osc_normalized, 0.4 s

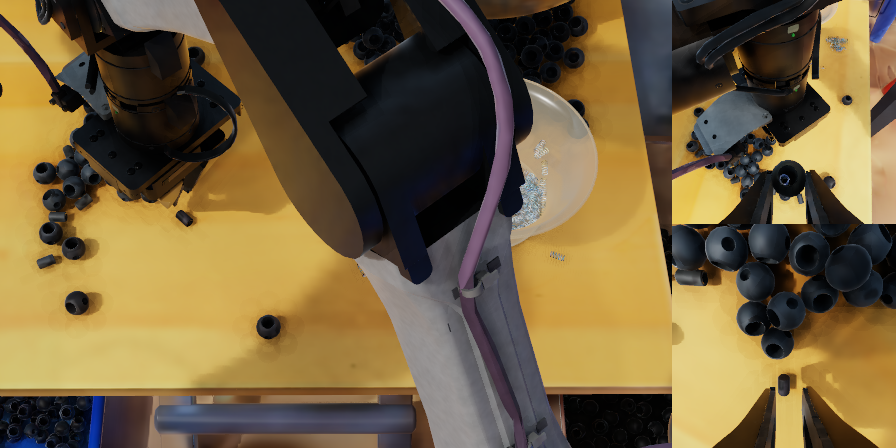R 298 50 36, 1 0 -100, 73 -69 0, 13. L 268 152 197, 14 -77 -62, -98 -19 1, 16. Camera -150 -74 755, 50 0 -87, 0 -100 0

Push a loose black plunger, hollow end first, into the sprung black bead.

[0.001, 0.004, 0.001, 0.000, 0.000, 0.000, 0.68, 0.000, 0.000, 0.000, 0.000, 0.000, 0.000, 1.00]
